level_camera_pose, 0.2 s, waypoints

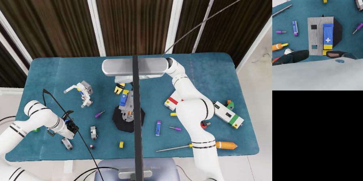R -45 931 537, 10 97 -22, -96 15 24, 33, tips -10 96 122, -26 123 149, -24 69 86, -40 74 74, -55 78 62. L -314 982 416, 20 41 89, -15 91 -39, 47, tips -12 89 128, 3 130 151, 10 72 83, 28 75 80, 45 79 71. Camera 1238, -1 87 49, 100 1 0
R489733384510597478404515524033t500500500i500500500m500500500r500500500l500500500 L421745354520541589485591461047t500500500i500500500m500500500r500500500l500500500

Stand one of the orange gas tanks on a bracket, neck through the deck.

R497736383516593468407525527044t500500501i500501500 L421746354520541589485591461054i500499500
